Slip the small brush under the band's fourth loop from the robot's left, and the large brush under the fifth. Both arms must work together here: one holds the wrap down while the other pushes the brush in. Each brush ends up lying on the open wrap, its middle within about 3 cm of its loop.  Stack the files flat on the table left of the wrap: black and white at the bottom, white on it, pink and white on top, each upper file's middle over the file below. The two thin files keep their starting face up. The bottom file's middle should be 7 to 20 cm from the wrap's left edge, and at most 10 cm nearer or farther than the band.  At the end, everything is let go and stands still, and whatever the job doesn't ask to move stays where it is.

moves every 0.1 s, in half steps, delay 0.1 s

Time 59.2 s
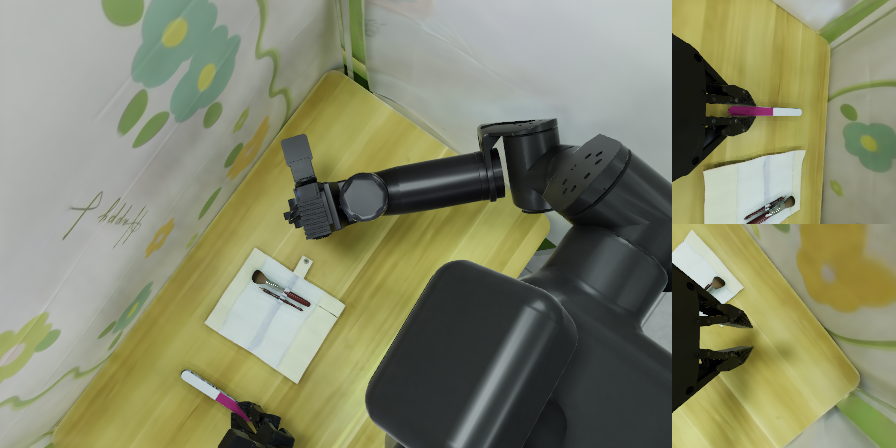C584 R486812287497599510596500528035e570720291 L449824186450581531553500585018e514704124

L500500500500500500490
hold
L500500500500500500504
L500500500500500500517
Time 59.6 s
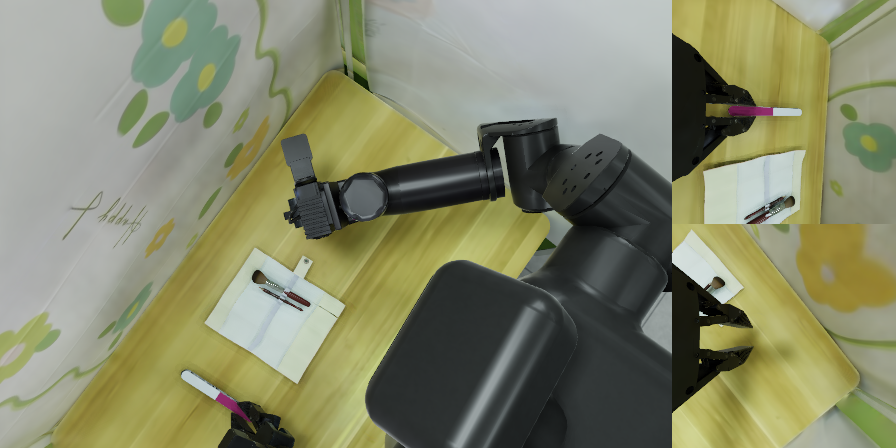C584 R486812287497599511596500528035e570720291 L449824186450581531553500585018e514704124

L500500500500500500517
L500500500500500500513
L500500500500500500505
hold
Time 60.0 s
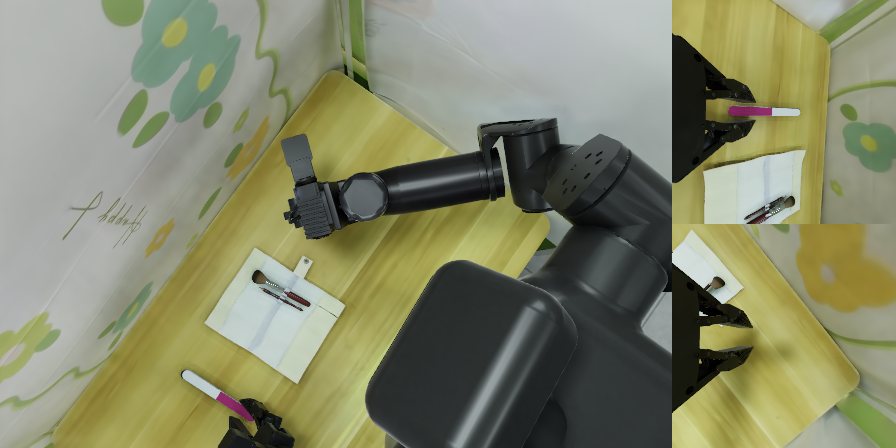C584 R486812287497599511596500528035e570720291 L449824186450581531553500585033e514704124

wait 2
L500490500
L500480500
L503458494
L507442490
